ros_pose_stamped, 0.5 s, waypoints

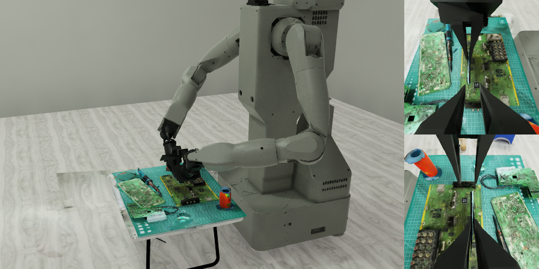R 469 2 86, 1 66 -75, 100 0 1, 8. L 459 91 105, -1 -70 -71, -100 0 1, 27. Camera 934 1717 926, -31 -89 -34, -95 33 0
right_pose: {position: {x: 0.4688, y: 0.0022, z: 0.0863}, orientation: {x: -0.660, y: -0.662, z: -0.254, w: 0.248}}
right_gripper: {position: 0.0079}
left_pose: {position: {x: 0.4594, y: 0.0914, z: 0.1053}, orientation: {x: 0.654, y: -0.653, z: 0.266, w: 0.273}}
left_gripper: {position: 0.0275}

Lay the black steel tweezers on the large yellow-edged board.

right_pose: {position: {x: 0.4649, y: 0.0005, z: 0.0900}, orientation: {x: -0.659, y: -0.662, z: -0.251, w: 0.254}}
right_gripper: {position: 0.0009}
left_pose: {position: {x: 0.4629, y: 0.0894, z: 0.1054}, orientation: {x: 0.658, y: -0.651, z: 0.267, w: 0.270}}
left_gripper: {position: 0.0273}
